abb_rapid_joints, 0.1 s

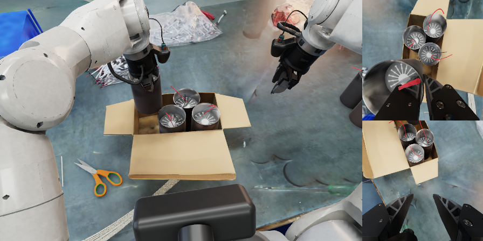R joints -120 57 93 -79 79 12 65, 461 -327 310, 9 24 -97, 92 -39 -1, 48. L joints -35 -87 57 -57 -78 29 -67, 531 47 278, 2 -13 -99, -99 -11 -1, 3. Camera -4 21 849, 57 -8 -82, -14 -99 0
T_ROB_R: MoveAbsJ [-119.8,57.3,93.2,-78.7,79.2,12.1,64.7], vmax, fine, tool0;
T_ROB_R: g_MoveTo 48.2;
T_ROB_L: MoveAbsJ [-35.1,-86.9,56.8,-57.4,-78.0,29.2,-66.6], vmax, fine, tool0;
T_ROB_L: g_MoveTo 2.5;

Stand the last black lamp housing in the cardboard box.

T_ROB_R: g_MoveTo 49.8;
T_ROB_L: MoveAbsJ [-34.5,-86.7,56.6,-58.3,-78.4,29.4,-65.1], vmax, fine, tool0;
T_ROB_L: g_MoveTo 0.0;
